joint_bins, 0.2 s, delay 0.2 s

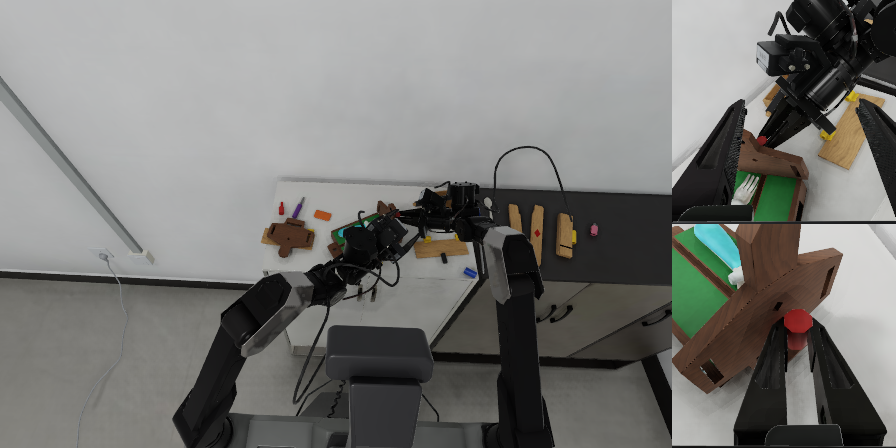R joints 8 142 -104 -2 57 -37, 527 -110 72, 29 90 -33, 95 -30 3, 15. L joints -48 123 -77 -42 5 19, 410 -96 204, 72 -68 -12, -68 -67 -29, 69. Camera -84 50 927, 56 2 -83, 3 -100 0

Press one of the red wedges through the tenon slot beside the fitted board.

128 129 132 122 128 128 0 128 128 128 128 128 128 169
